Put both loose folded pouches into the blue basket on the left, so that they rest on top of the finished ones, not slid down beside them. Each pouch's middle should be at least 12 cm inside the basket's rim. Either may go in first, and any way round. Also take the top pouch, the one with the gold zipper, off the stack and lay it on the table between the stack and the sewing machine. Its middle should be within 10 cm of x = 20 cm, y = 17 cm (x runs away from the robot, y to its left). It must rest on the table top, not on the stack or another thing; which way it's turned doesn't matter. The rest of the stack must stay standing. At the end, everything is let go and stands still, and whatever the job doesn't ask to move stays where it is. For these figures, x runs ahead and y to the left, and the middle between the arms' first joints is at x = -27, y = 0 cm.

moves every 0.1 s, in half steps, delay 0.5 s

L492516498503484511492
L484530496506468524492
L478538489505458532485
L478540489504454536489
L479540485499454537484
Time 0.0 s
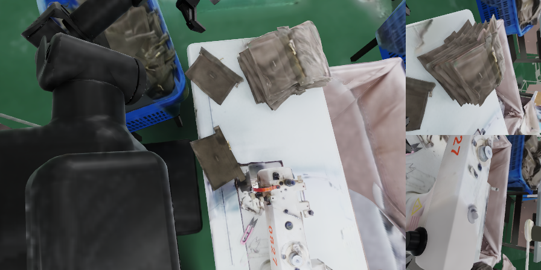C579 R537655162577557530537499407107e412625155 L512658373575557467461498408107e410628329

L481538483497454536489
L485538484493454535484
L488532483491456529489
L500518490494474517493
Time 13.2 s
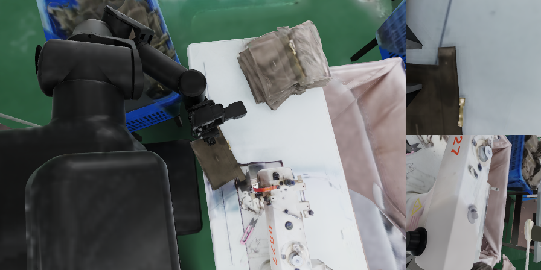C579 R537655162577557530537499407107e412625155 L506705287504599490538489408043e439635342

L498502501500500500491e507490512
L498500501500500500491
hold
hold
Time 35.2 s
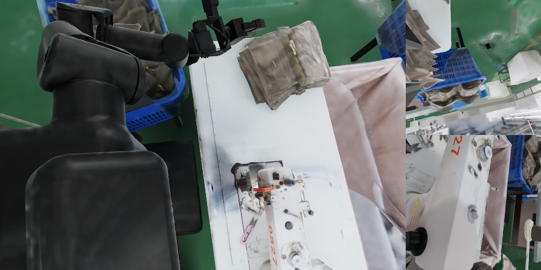C579 R537655162577557530537499407107e412625155 L548663372584533542543411485043e420628339

L508500477
L508498475
L508498477
L506498483
L506498485
L504498491
L503498495
hold
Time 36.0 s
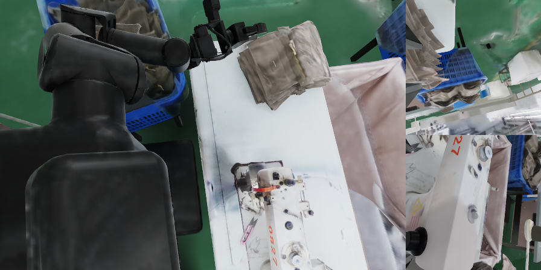C579 R537655162577557530537499407107e412625155 L549664368584533542543411485043e421630338

hold
hold
L502498492
L506498483
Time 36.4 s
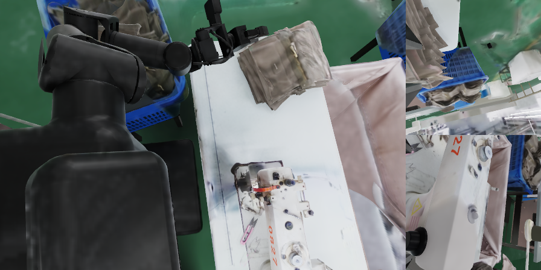C579 R537655162577557530537499407107e412625155 L550664366584533542543411485043e422631337

L510500476
L510500474
L510498474
L510498474
L508498477
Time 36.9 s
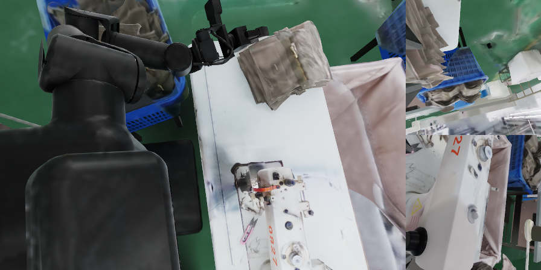C579 R537655162577557530537499407107e412625155 L551663365584533542543411485043e422631337

L507500481
L505500489
L501500496
hold
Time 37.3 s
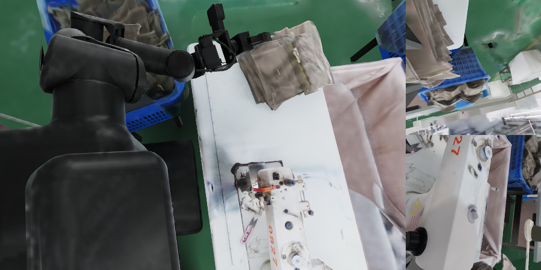C579 R537655162577557530537499407107e412625155 L553663359584533542543411485043e424634336

hold
L473494477500500498500
L447490454
L456514417497504487500
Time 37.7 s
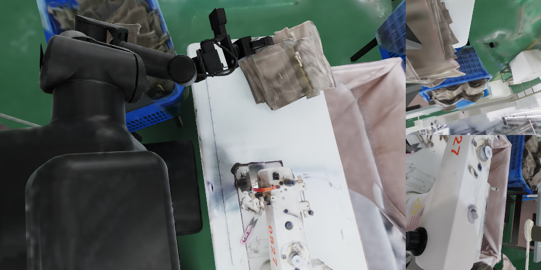C579 R537655162577557530537499407107e412625155 L554663357584533542543411485043e424635335

L478532394494506476500
L496552382490506473500
L512552384491506469500
L518554383491506469500e520550400
L520554385493504469500e529546404
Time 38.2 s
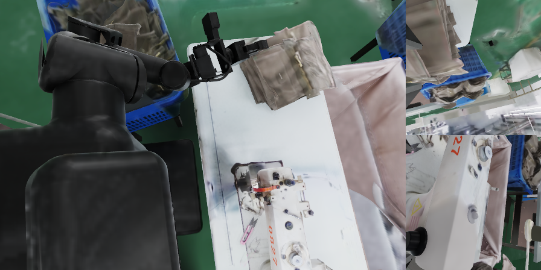C579 R537655162577557530537499407107e412625155 L547661348587527542537408483043e420636328

L537550392494504476500
L553544400494502482500
L567522446498500489500
L573512487e577524513
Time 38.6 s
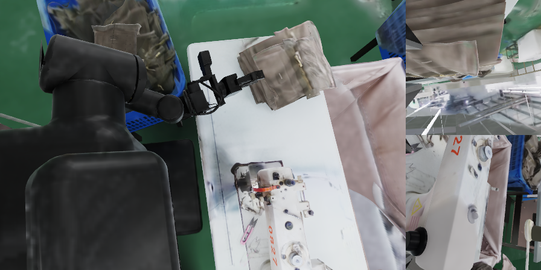C579 R537655162577557530537499407107e412625155 L548670324593508537513402487043e420644311

L572500517e573518538
L567496520
L538496513500502500460
L513500505500500500460
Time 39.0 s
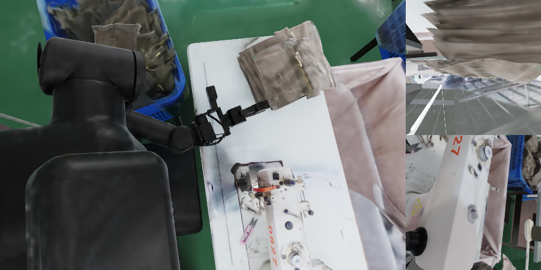C579 R537655162577557530537499407107e412625155 L557678306593496535499400491043e430652298

L501502502500500502469e510498525
L500500502500500502488e513498532
L500504500500500502491
L500506498500500500491
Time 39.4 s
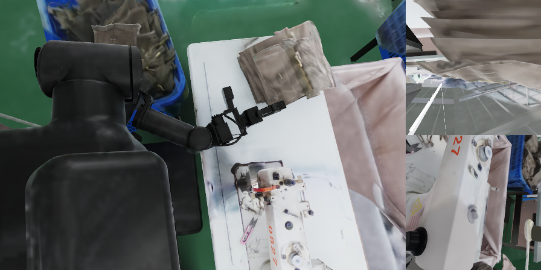C579 R537655162577557530537499407107e412625155 L569678309593495535499400490031e442655301

L498506500500500502491
L498504501
hold
hold
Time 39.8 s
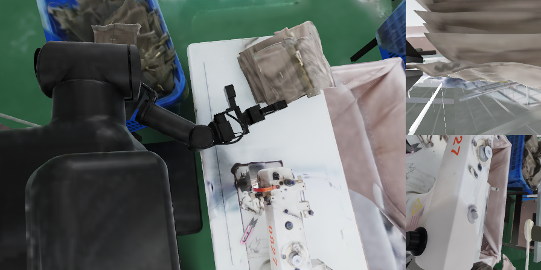C579 R537655162577557530537499407107e412625155 L570677309593495535499401490009e444655304

hold
hold
L505466487
L509428471
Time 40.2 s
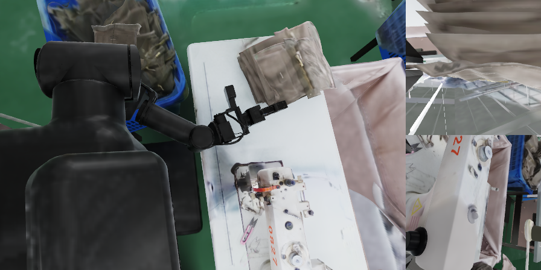C579 R537655162577557530537499407107e412625155 L570678309593496535499401490009e444655304

L495414435499516498491
L479422408494530499493
L456458393493538502493
L443482385493544504493
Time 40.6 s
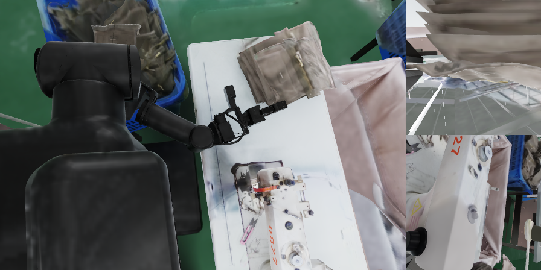C579 R537655162577557530537499407107e412625155 L570676309593498536501400491009e443655305

L434516391494542507493
L431528401495538505494
L432552414495530505494
L437566427495524505494
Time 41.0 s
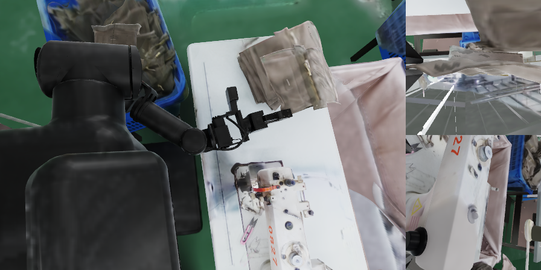C579 R537655162577557530537499407107e412625155 L566664292598500520501400495007e438652310

L455580446494516509494
L474582463493508511494e486504472
L488570474494504515494e493506469
L494564484495502521494
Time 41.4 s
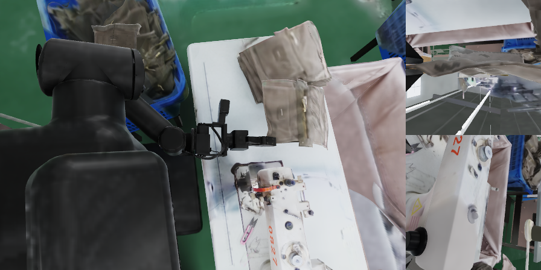C579 R537655162577557530537499407107e412625155 L553671272600506493506400499007e430648316

L493568486497504528493
L493566486499504531490
L496540491500502518531
L497516495501502506528
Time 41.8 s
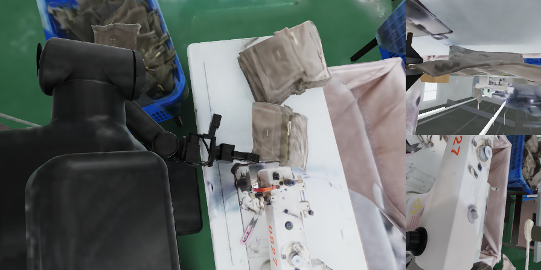C579 R537655162577557530537499407107e412625155 L546685263598513485513401503007e428648314

L500500498500502498522
L504494499501502496507
L504494499
L504492499
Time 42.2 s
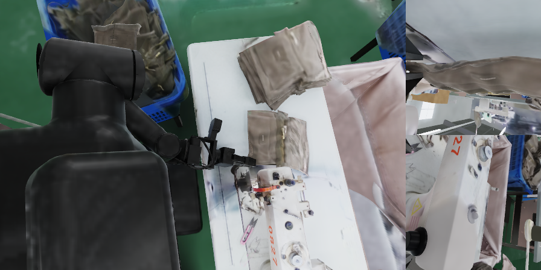C579 R537655162577557530537499407107e412625155 L545698261594531483533406506021e428649312

L504494499
L502496500
hold
hold
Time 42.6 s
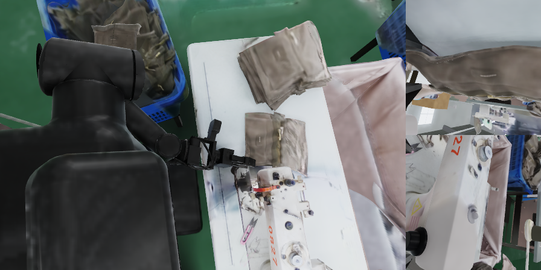C579 R537655162577557530537499407107e412625155 L544699261593532482533406506043e429649312

hold
hold
L507498498506500518510
L511498497512502534510
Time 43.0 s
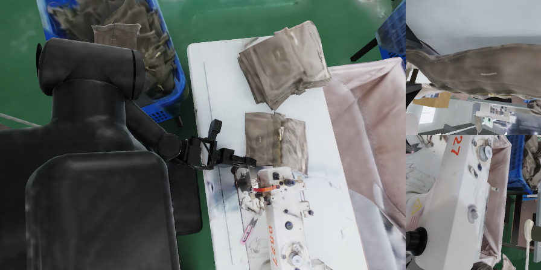C579 R537655162577557530537499407107e412625155 L545699260593531482532405505043e429649312

L511486497508502533513
L502490499505502530508
L489494502504502526507
L481496504503502521500
L468498505501500515500
L459494507501500506500
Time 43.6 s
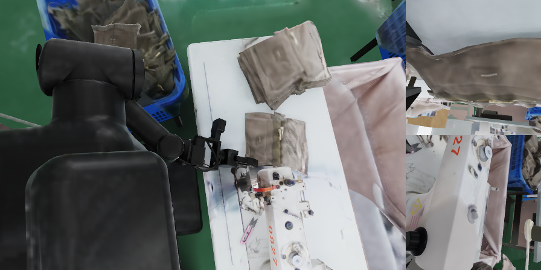C579 R537655162577557530537499407107e412625155 L546699260585550484551414499054e431650312

L452488505
L456478504e457480506
L468470503e465484500
L477470503
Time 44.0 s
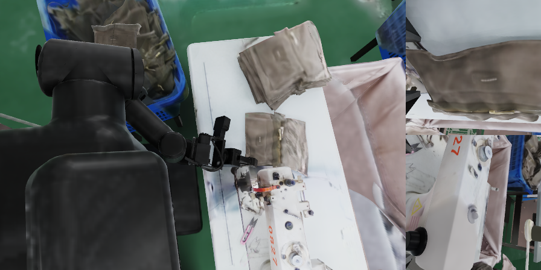C579 R537655162577557530537499407107e412625155 L543699261576562484563422496061e432650314

L489480502
L496494501
hold
hold
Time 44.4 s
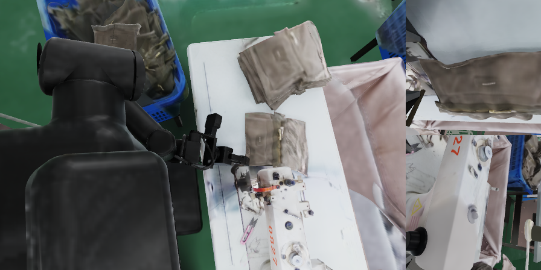C579 R537655162577557530537499407107e412625155 L535695262575564484564423495061e426647316

hold
hold
hold
hold
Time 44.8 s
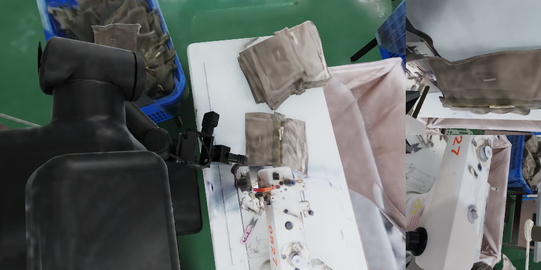C579 R537655162577557530537499407107e412625155 L533692262575564484564423495061e424645316

hold
hold
hold
hold
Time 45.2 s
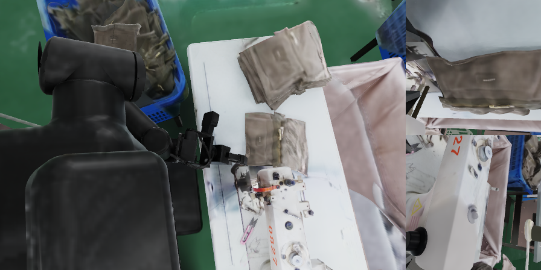C579 R537655162577557530537499407107e412625155 L533692262575564484564424496061e424645316

hold
hold
hold
hold
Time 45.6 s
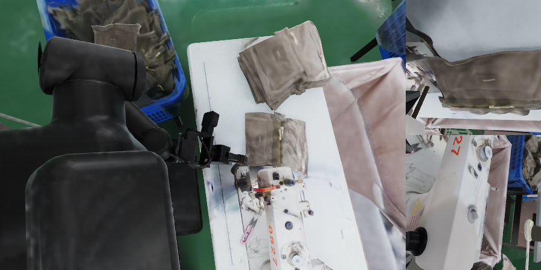C579 R537655162577557530537499407107e412625155 L533692262575564484564424496061e424645316

done
